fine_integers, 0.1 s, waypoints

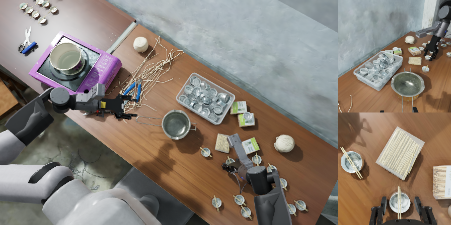R 430 -131 20, 12 22 -97, 87 -50 0, 53. L 298 310 177, 64 -63 -44, -71 -71 -1, 55. Camera 202 28 1034, 20 19 -96, 68 -73 0
42975,-13051,1971,-25884,-14963,-3331,5341,29822,30952,17654,21919,-9121,13668,5486

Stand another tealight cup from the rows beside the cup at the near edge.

42869,-12983,1668,-25900,-15003,-3385,3014,29854,30930,17711,21893,-9142,13666,5646
